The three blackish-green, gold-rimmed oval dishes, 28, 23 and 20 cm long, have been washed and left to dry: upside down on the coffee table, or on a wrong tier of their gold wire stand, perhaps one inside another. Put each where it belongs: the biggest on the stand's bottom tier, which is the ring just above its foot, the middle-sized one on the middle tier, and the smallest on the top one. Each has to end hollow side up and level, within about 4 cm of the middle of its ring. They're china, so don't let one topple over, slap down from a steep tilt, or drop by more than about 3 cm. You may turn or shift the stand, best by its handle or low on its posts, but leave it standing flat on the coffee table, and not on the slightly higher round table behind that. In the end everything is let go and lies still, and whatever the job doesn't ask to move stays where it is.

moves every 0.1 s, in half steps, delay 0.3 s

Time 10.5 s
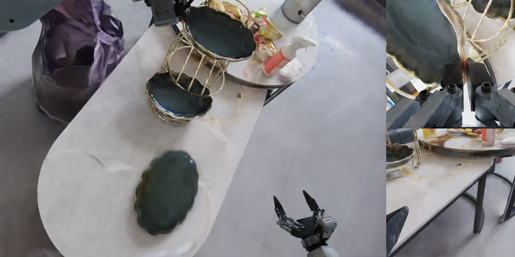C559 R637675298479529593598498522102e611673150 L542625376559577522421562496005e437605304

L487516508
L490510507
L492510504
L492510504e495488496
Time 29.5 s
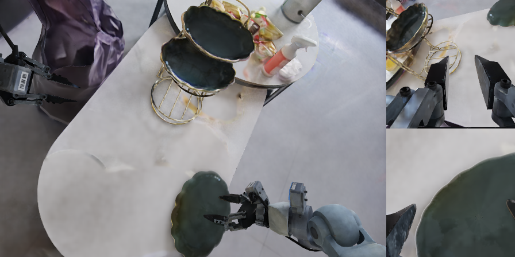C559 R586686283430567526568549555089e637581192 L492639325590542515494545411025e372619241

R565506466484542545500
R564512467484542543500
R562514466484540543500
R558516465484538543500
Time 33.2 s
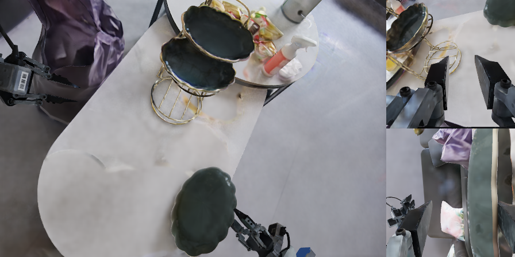C559 R590676283427503568502600498059e643597185 L492639325590542515494545411025e372619241

R482478507
R492488501
R499494502
R500496500
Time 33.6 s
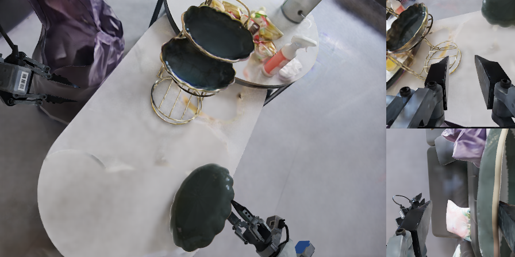C559 R585670285427501568501600499059e641594185 L492639325590542515494545411025e372619241

R500496500
R500496500
R500496500
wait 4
R491500506502502501460
R483502510502502501460
R476504509499500502460
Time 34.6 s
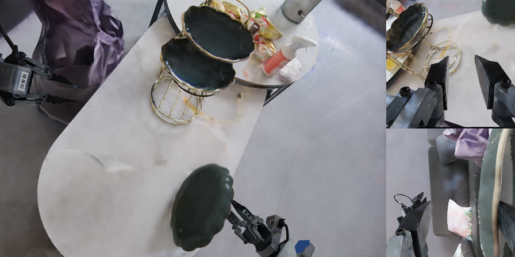C559 R585670285427501568500600500054e641594185 L492639325590542515494545411025e372619241

R477504511499498502470
R482506507500498500482
R488504506502500501495
R482486511501498488500
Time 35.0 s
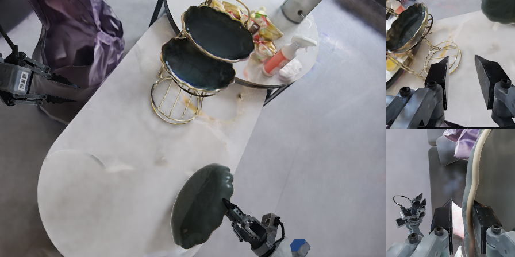C559 R582671287427501568500600499006e642595185 L492639325590542515494545411025e372619241

R474472518499496474500
R467452525502494454500
R460438530504492444497
R461448526507486440497e438402487
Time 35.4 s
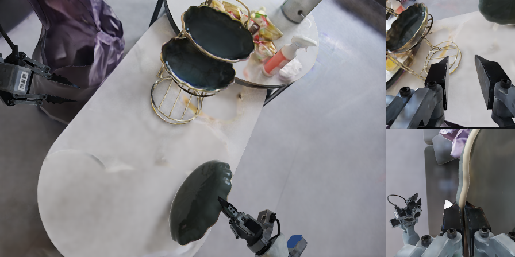C559 R579670289427509567510599498005e639591183 L492639325590542515494545411025e372619241

R469468519507484443497e444420496
R477488515505484442497
R479496515507482440497
R477496518508478442497
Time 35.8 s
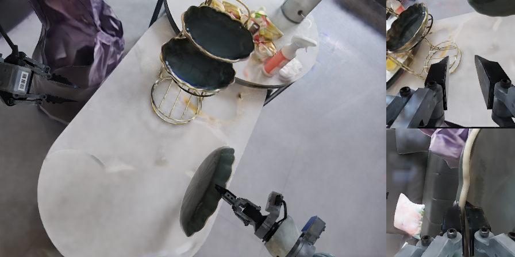C559 R573663294433541562554584503005e627572181 L492639325590542515494545411025e372619241

R476496519509476444497
R473496520509472447497
R472500521509468447497
R469504525511466448497
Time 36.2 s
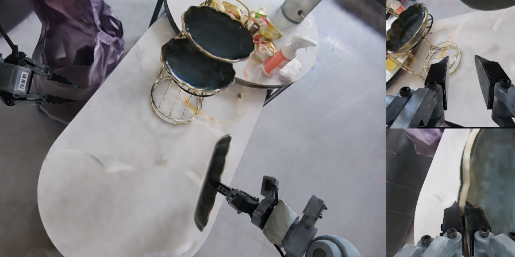C559 R570663297446564555582555517005e619561184 L492639325590542515494545411025e372619241

R468510526512464449497
R467518528514462451497e479476562
R464526528514460453497e480480567
R460532530518460456497
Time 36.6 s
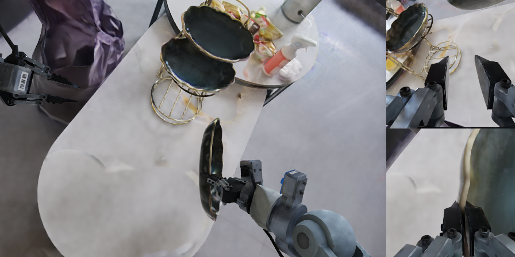C559 R564665301460578549589520541005e613554194 L492639325590542515494545411025e372619241

R461538533518458456497
R460546540518458456497
R461552553519460457497
R461556570521462458497
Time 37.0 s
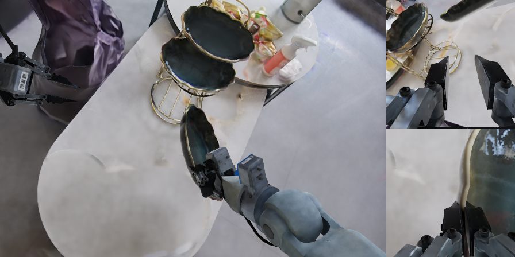C559 R558671306471583548577490563005e606550208 L492639325590542515494545411025e372619241

R460562578521462458497
R464556573519466464497e463532622
R469548566517472470497e488544601
R478530551513484482497
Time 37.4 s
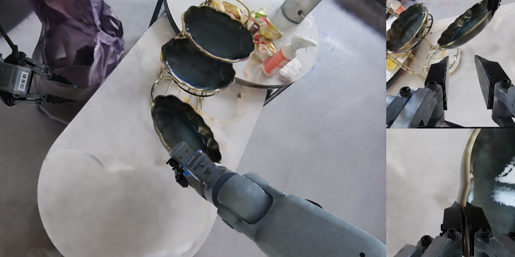C559 R550684319484583554545458579005e594549232 L492639325590542515494545411025e372619241

R484516535508490489497
R495502521506494495497e516518519
R500494517507498498497e525514506
R499492514
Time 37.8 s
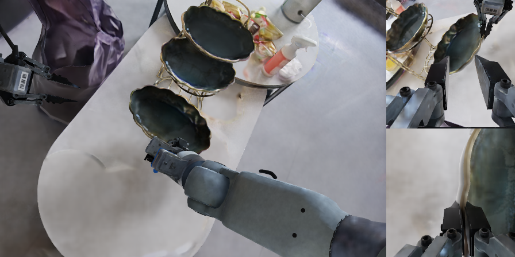C559 R546691326488582557529448581005e590554246 L492639325590542515494545411025e372619241

R497494510
R500494510
R502494511
R501494508
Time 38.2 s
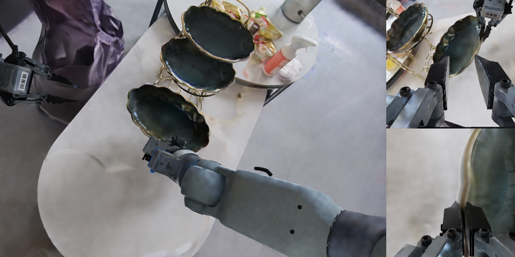C559 R546691327488581558529447580005e591555248 L492639325590542515494545411025e372619241

R501496506
R499496504
hold
hold
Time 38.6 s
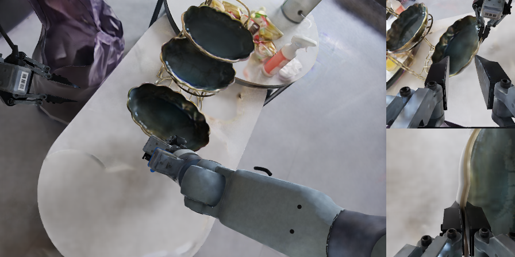C559 R546691328489580558529446579005e591555248 L492639325590542515494545411025e372619241

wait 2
R518510523498498493497
R534522545495494486497
R539522566495498489497e525536533
R534516572e544546532
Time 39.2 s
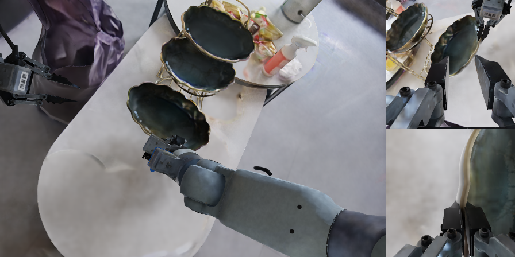C559 R548692330490581557526446580005e593557250 L492639325590542515494545411025e372619241

R525510571
R520508564
R518508550
R516508539e525530516
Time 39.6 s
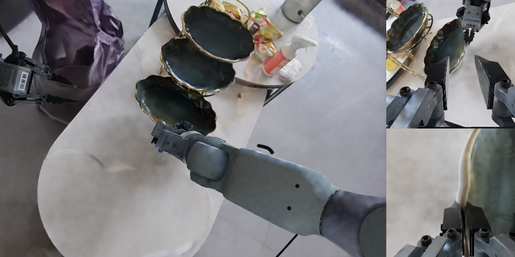C559 R554694344492582556524447581005e595563255 L492639325590542515494545411025e372619241

R511510525e531530512
R505510521
R499512512
R499512504
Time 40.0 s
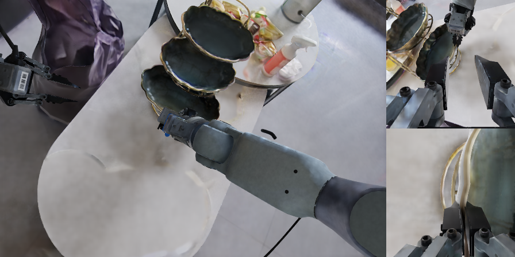C559 R557696351493582556524446581005e597566258 L492639325590542515494545411025e372619241

R497512500
R497512500e516516505
R499508502e518516503
R497506500
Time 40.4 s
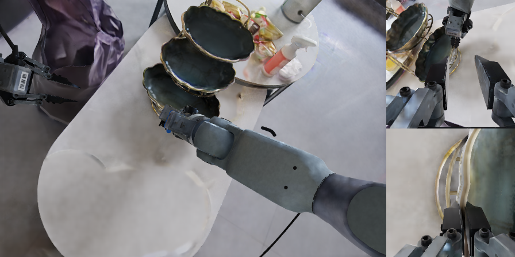C559 R557698352492582556524447581005e599569259 L492639325590542515494545411025e372619241

R496502499
hold
hold
hold
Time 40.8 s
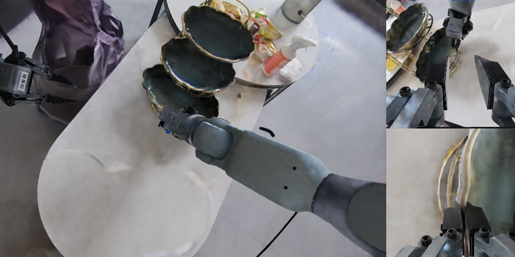C559 R557699353492582556524447581005e601571260 L492639325590542515494545411025e372619241

hold
R500502497500498500514
R500502497500500500513
R502496491499500502510
R502492484
R506472475
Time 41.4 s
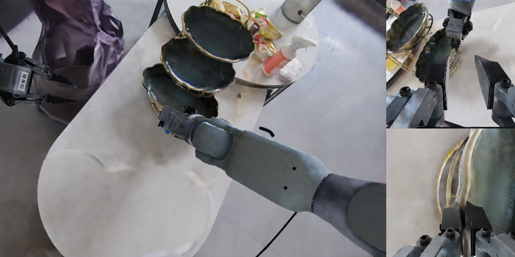C559 R557698353492582557524446581014e601571259 L492639325590542515494545411025e372619241

R507458463
R506450448
R503450435
R497454413
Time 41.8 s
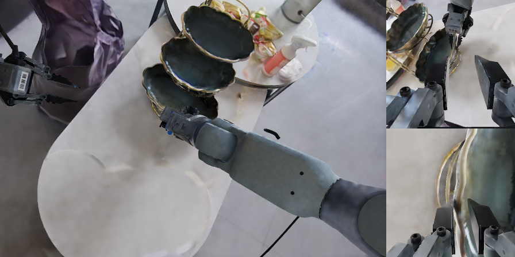C559 R557692350491582557524446581016e603567254 L492639325590542515494545411025e372619241

R493458398
R493472415
R495484439e486466455
R500496470e481476479
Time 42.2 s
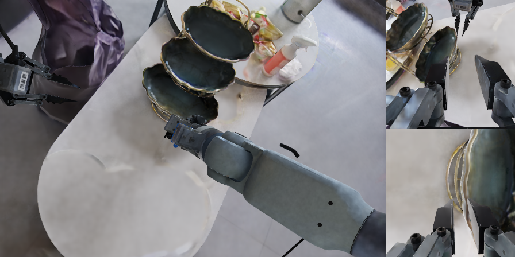C559 R557681333492582557524446581016e606559241 L492639325590542515494545411025e372619241

R502502487
R504506495
R504504495
R502506494
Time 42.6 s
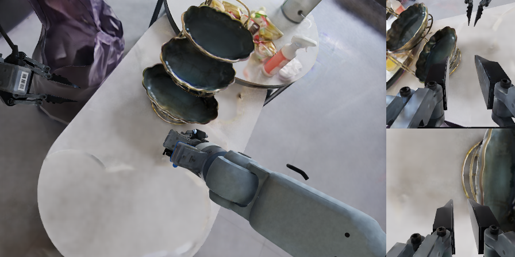C559 R556679328491582557524446581016e605555234 L492639325590542515494545411025e372619241

R502506494
R501504496
hold
hold
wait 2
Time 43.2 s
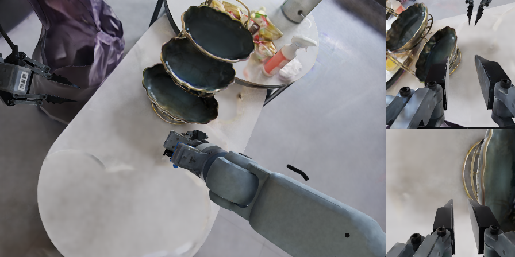C559 R556680327492582557524446581016e605555234 L492639325590542515494545411025e372619241

hold
hold
hold
hold
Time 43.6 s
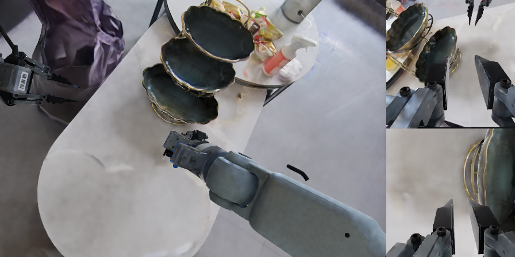C559 R556680327492582557524447581016e605555234 L492639325590542515494545411025e372619241

hold
hold
hold
hold
